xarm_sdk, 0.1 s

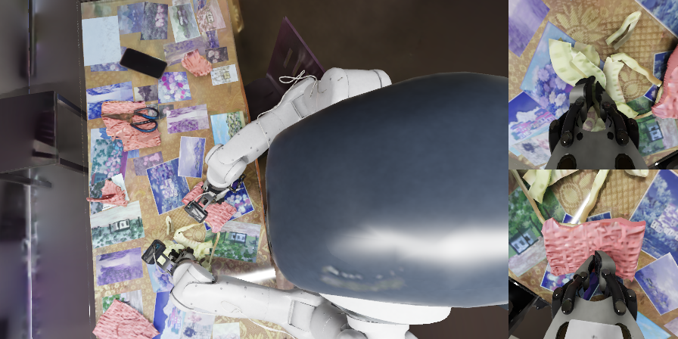R 360 -78 30, 32 37 -87, 75 -66 0, 0. L 459 94 24, 38 -28 -88, -59 -81 0, 0. Camera 204 12 1002, 0 -20 -98, -100 2 0
right.set_servo_cartesian([360.0, -77.6, 30.2, -179.8, -29.1, 48.7])
right.set_gripper_position(0)
left.set_servo_cartesian([458.8, 93.7, 24.4, -179.9, -28.0, -36.1])
left.set_gripper_position(0)

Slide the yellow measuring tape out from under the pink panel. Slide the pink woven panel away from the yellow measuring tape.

right.set_servo_cartesian([350.6, -113.9, 26.4, -180.1, -28.7, 47.3])
left.set_servo_cartesian([451.0, 88.2, 24.3, -179.9, -27.9, -37.9])
